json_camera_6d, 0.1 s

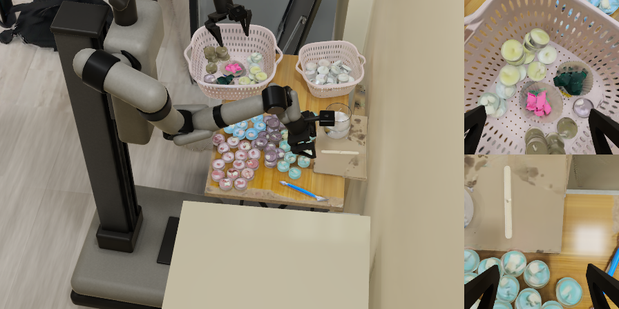R 230 -27 2173, 51 55 66, -8 80 -60, 75. L 5 -362 2360, 27 87 41, -86 41 -31, 89. Base. Camera 1782, 0 -62 -78
{"right": {"position": [0.230, -0.027, 2.173], "rotation": [0.859, -0.252, -0.446, -0.079, 0.795, -0.601], "gripper": 0.075}, "left": {"position": [0.005, -0.362, 2.360], "rotation": [0.438, 0.269, -0.858, -0.857, 0.412, -0.309], "gripper": 0.089}, "base": [0.000, 0.000, 0.000]}

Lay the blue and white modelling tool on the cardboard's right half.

{"right": {"position": [0.215, -0.003, 2.163], "rotation": [0.863, -0.135, -0.487, -0.212, 0.777, -0.592], "gripper": 0.069}, "left": {"position": [0.003, -0.362, 2.362], "rotation": [0.445, 0.268, -0.855, -0.854, 0.414, -0.315], "gripper": 0.090}, "base": [0.000, 0.000, 0.000]}
